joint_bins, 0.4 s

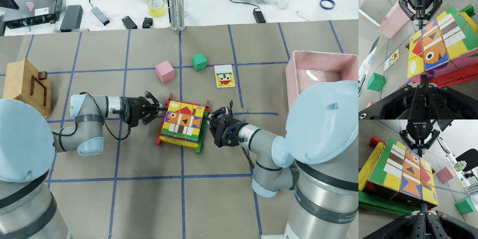R joints 86 -48 138 -229 -49 -78, 520 -99 50, 61 62 -50, 74 -21 64, 0. L joints -84 -129 -119 -12 28 126, 565 59 46, 17 -87 -47, -74 20 -65, 1. Camera 177 -20 801, 41 3 -91, -2 -100 -4

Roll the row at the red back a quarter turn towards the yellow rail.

126 128 130 128 130 126 0 129 129 128 125 128 131 1
